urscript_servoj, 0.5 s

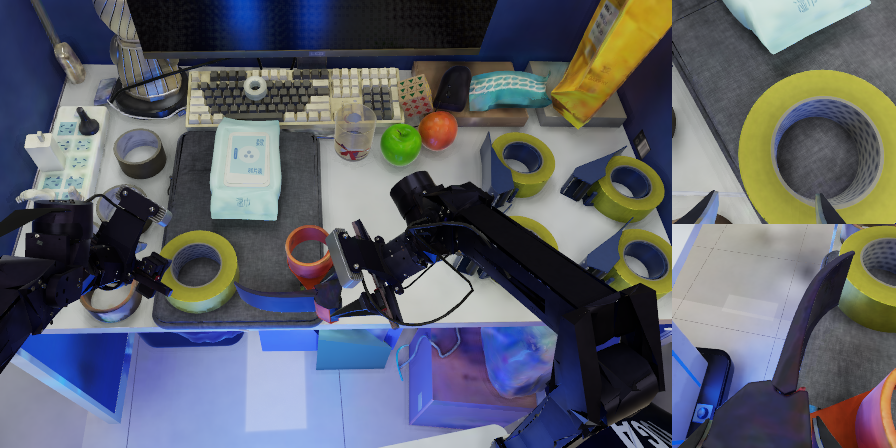R joints 13 95 67 -55 -55 -81, 278 -104 139, -11 81 -57, 99 11 -4, 44. L joints -16 91 65 -25 17 22, 393 147 134, 48 -45 -76, -68 -73 0, 47. Camera -14 -3 858, 49 -15 -86, -20 -98 6
servoj([0.2223, 1.6519, 1.1729, -0.9613, -0.9520, -1.4138]) # right
rq_move(126) # right
servoj([-0.2762, 1.5949, 1.1325, -0.4302, 0.2912, 0.3874]) # left
rq_move(120) # left

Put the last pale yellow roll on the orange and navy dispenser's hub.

rq_move(255) # right
servoj([-0.3094, 1.6441, 1.2414, -0.5358, 0.2767, 0.3963]) # left
rq_move(122) # left
